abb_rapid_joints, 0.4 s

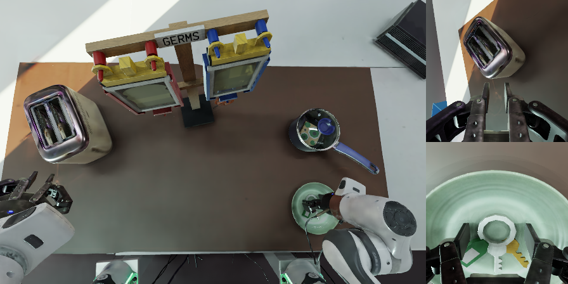R joints 8 -19 -12 -162 -6 141 -15, 347 -416 19, -5 0 -100, 32 -95 -2, 68. L joints -51 -39 17 -132 49 103 -20, 448 359 368, 48 41 -78, -21 -80 -55, 24. Camera 470 4 763, 15 -2 -99, 0 -100 2
T_ROB_R: MoveAbsJ [7.6,-19.3,-11.6,-162.4,-6.4,141.4,-15.2], vmax, fine, tool0;
T_ROB_R: g_MoveTo 67.7;
T_ROB_L: MoveAbsJ [-51.5,-39.3,16.8,-132.2,48.9,103.3,-20.4], vmax, fine, tool0;
T_ROB_L: g_MoveTo 24.1;

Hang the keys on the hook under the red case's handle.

T_ROB_R: g_MoveTo 24.4;
T_ROB_L: g_MoveTo 23.7;
